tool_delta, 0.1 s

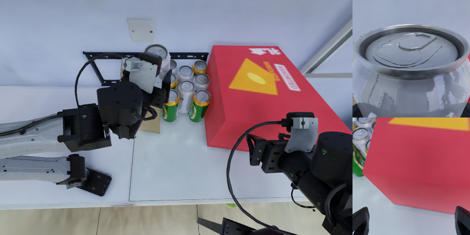R 250 405 153, -8 62 78, 100 4 7, 85. L -30 358 316, 32 10 94, 95 2 -32, 67. Camera 693, 5 89 45, 100 -6 0

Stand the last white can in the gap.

R453519504496479502501 L491527498502501501459
